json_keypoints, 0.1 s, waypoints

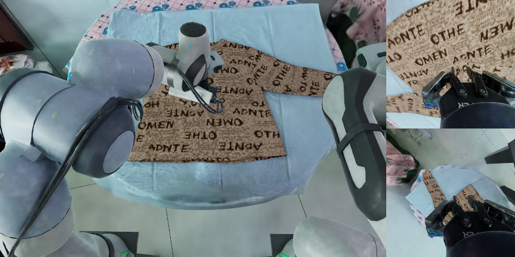R 356 -367 309, 27 -3 -96, -80 54 -24, 42. L 532 18 75, -1 -2 -100, 31 95 -2, 43. Camera -5 -4 933, 44 4 -90, 2 -100 -4
{"right": {"points": [323.5, -362.7, 424.3, 380.8, -383.6, 316.4, 331.2, -350.0, 301.3]}, "left": {"points": [533.8, 19.8, 194.6, 542.0, 47.4, 73.9, 522.5, -12.2, 75.3]}}

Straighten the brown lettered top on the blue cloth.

{"right": {"points": [318.9, -365.6, 446.5, 379.6, -384.2, 340.1, 331.1, -349.0, 324.3]}, "left": {"points": [557.0, 11.5, 180.0, 566.2, 39.9, 59.7, 545.9, -18.5, 60.3]}}
